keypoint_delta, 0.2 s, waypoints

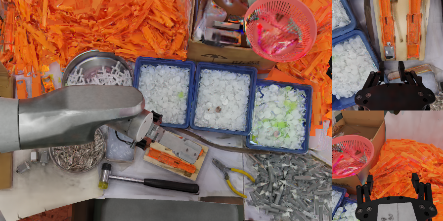R 377 818 318, -15 28 95, 99 -2 17, 70. L -30 1004 207, 18 98 9, -45 16 -88, 26. Camera 1062, 0 97 25, 100 0 0

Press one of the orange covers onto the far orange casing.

L445493523495500508503500492
